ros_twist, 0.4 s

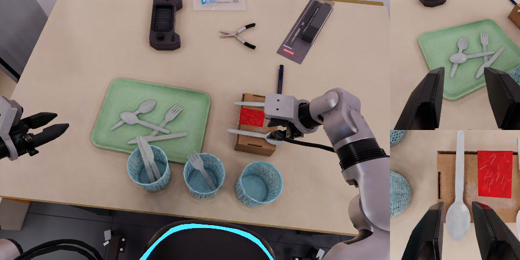R 348 -135 110, 2 46 -89, 100 -6 -1, 28. L 283 328 178, 71 -52 -48, -51 -85 15, 40. Camera 96 15 669, 38 5 -92, 12 -99 0

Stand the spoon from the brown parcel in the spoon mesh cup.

right_twist: {linear: {x: 0.000, y: -0.006, z: -0.014}, angular: {x: 0.03, y: 0.03, z: -0.06}}
right_gripper: {position: 0.028}
left_twist: {linear: {x: 0.000, y: 0.000, z: 0.000}, angular: {x: 0.00, y: 0.00, z: 0.00}}
left_gripper: {position: 0.040}
